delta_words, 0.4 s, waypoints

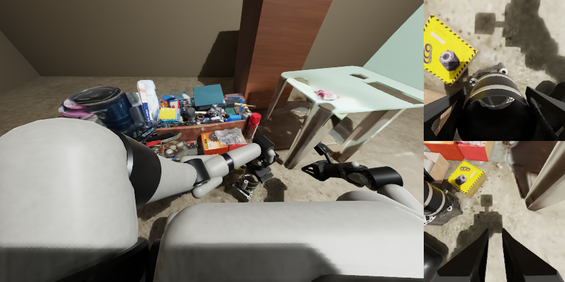R 444 548 342, -37 76 54, 89 14 43, 19. L 228 606 351, 18 98 9, 49 -1 -87, 89. Base. Camera 755, 0 73 69, 100 -1 0

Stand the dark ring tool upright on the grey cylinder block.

R right 0 tipaway 0 open 1 L right 13 up 11 away 6 tipaway 0 open 1 B500500500
